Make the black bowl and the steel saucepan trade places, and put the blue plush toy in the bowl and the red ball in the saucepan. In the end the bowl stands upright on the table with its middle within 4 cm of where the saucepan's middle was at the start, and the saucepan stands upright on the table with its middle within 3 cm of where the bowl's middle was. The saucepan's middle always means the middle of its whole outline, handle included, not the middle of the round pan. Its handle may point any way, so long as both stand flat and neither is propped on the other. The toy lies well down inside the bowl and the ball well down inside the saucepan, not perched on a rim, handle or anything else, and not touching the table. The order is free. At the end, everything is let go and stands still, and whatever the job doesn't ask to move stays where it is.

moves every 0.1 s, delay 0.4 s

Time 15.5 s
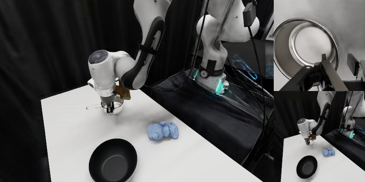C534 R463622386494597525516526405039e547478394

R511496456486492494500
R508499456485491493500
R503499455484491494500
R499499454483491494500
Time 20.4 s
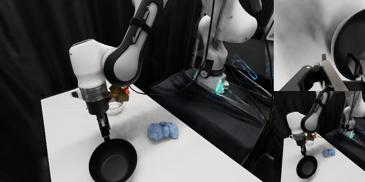C534 R468611335508598480538479410039e545478398

hold
R500510498
R501517497
R501523496
R498521495
R495522493
R493521492
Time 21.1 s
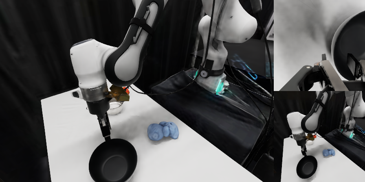C534 R468611336508598481537479410039e545478398

R492520491
R491519491
R491518491
R490518491
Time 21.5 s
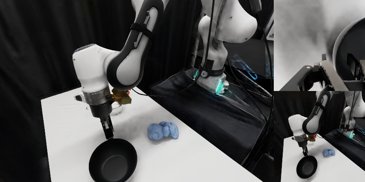C534 R471615336510598482537479410039e544479397

R490518491
R489516491
R489513491
R488510491
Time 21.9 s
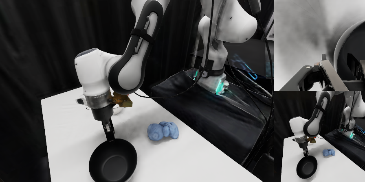C534 R471618336510598482537479410039e544481397

R488509491
R488508491
R488508491
R489508492
